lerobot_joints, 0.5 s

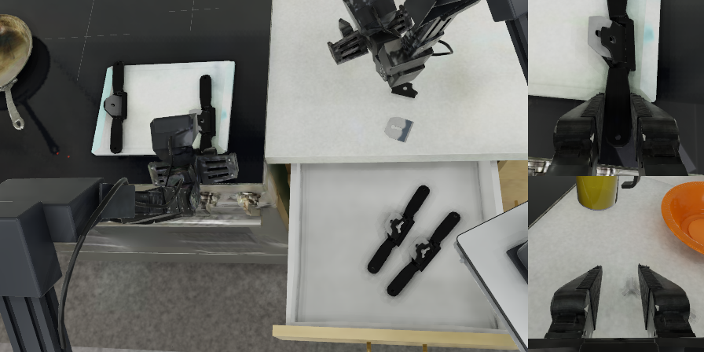R joints 3 51 21 10 -50 -10, 547 -298 59, 91 -9 -40, -6 -99 10, 35. L joints -30 46 25 -13 -30 9, 446 65 28, 68 -27 -68, -37 -93 0, 24. Camera 2 3 850, 39 -2 -92, -42 -90 -16
{"right_j1.pos": 3.0, "right_j2.pos": 50.6, "right_j3.pos": 20.8, "right_j4.pos": 9.7, "right_j5.pos": -49.9, "right_j6.pos": -10.2, "right_grip.pos": 53, "left_j1.pos": -30.3, "left_j2.pos": 46.4, "left_j3.pos": 25.2, "left_j4.pos": -12.7, "left_j5.pos": -30.4, "left_j6.pos": 8.6, "left_grip.pos": 36}

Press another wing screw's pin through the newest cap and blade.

{"right_j1.pos": 0.6, "right_j2.pos": 56.7, "right_j3.pos": 18.3, "right_j4.pos": 5.7, "right_j5.pos": -56.1, "right_j6.pos": -5.2, "right_grip.pos": 55, "left_j1.pos": -30.3, "left_j2.pos": 46.4, "left_j3.pos": 25.2, "left_j4.pos": -12.8, "left_j5.pos": -30.4, "left_j6.pos": 8.6, "left_grip.pos": 19}
